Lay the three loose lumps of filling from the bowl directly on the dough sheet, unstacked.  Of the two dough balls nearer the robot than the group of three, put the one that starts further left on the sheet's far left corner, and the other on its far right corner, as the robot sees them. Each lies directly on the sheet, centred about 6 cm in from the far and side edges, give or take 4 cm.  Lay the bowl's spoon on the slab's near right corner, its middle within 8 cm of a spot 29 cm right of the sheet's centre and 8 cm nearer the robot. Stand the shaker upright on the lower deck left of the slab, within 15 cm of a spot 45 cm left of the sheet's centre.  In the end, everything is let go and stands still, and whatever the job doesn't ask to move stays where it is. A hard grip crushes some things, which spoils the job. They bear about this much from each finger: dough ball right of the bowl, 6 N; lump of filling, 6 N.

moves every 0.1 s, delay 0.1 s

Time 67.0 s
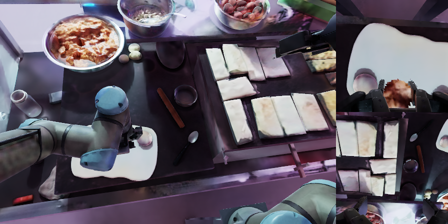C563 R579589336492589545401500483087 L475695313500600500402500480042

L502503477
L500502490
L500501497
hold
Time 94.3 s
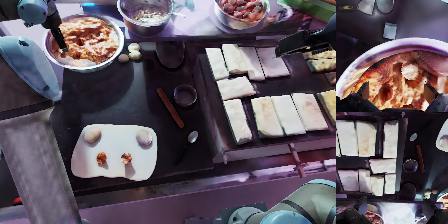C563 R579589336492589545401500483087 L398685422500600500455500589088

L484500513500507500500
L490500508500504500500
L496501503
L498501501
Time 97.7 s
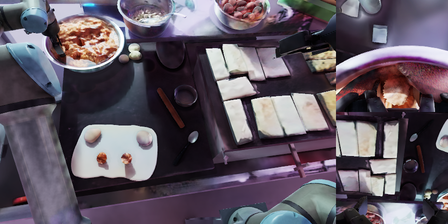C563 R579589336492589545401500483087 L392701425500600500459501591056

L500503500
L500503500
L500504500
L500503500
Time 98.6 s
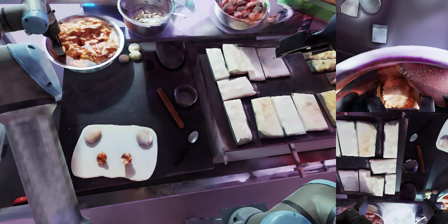C563 R579589336492589545401500483087 L392702425500600500459500591056

L500500500500500500495
hold
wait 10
L500500500500500500491
L500500500500500500491
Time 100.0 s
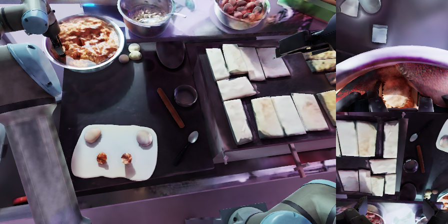C563 R579589336492589545401500483087 L392702425500600500459500591051

L500500500500500500491
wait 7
L500498500
L500496500
L500490500
L500484500
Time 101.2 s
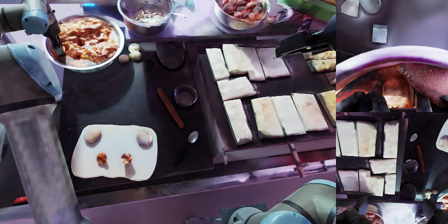C563 R579589336492589545401500483087 L392702425500600499459501591042

L500479501
L500479501
L500479501
L500484501
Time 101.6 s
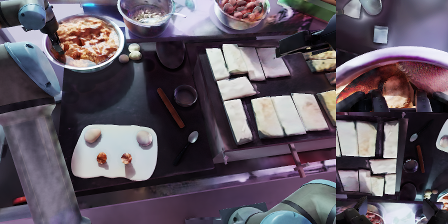C563 R579589336492589545401500483087 L392697425501600499459501591042

L500484501
L500483501
L500479501
L500478502
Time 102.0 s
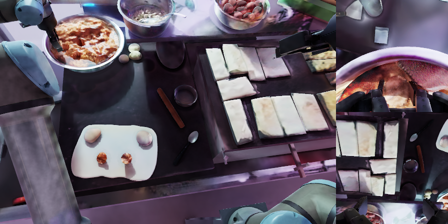C563 R579589336492589545401500483087 L392692425501600499459501591042

L500479501
L500484501
L500491501
L500495501
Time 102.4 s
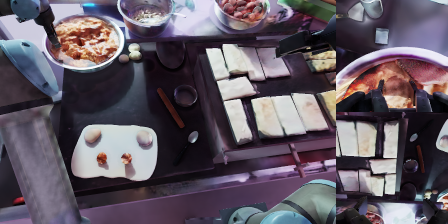C563 R579589336492589545401500483087 L392687425500600499459501591042

L500496501
L500497500
L500497500
L500497500
hold
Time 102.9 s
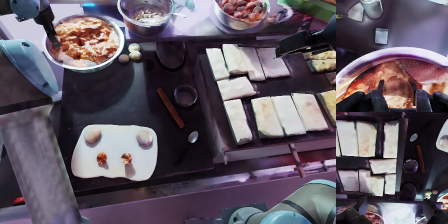C563 R579589336492589545401500483087 L392686425500600499459501591042

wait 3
L502500499
L509500496500498500500
L519500491500497500500
L530501485500495500500
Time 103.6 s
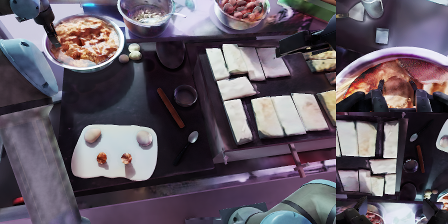C563 R579589336492589545401500483087 L393686424500600500458501591042

L539501479500494500500
L546502472500493500500
L553502464500492500500
L557503455501491500500
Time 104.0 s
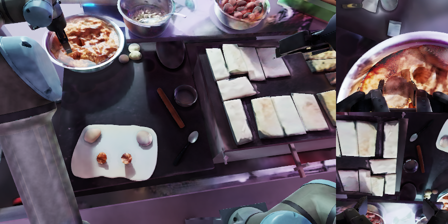C563 R579589336492589545401500483087 L410687414500600499450501587042

L561504447501490500500
L562505439500489500500
L561506432500489500500
L559507426500489500500
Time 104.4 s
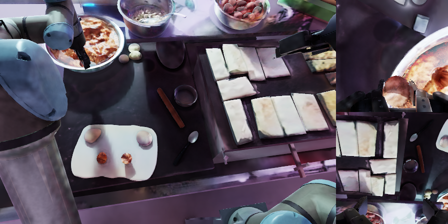C563 R579589336492589545401500483087 L429688396500600500440500580042

L556507421500489500500
L552508418500489500500
L546509416500490500500
L540509417500490500500
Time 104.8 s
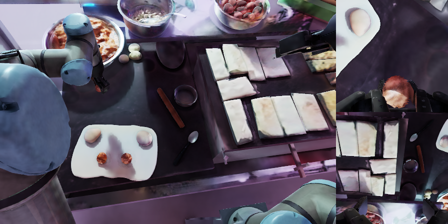C563 R579589336492589545401500483087 L450692363500600500428500570042

L534509421500491500500
L529508427500492500500
L523508435500493500500
L517506446500494500500
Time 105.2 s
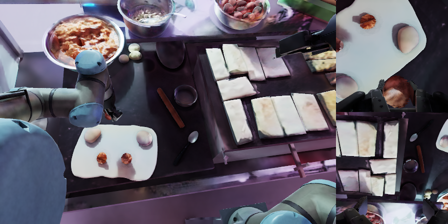C563 R579589336492589545401500483087 L460694339500600500422500563042

L512505459500496500500
L508503475
L504502489
L501501498
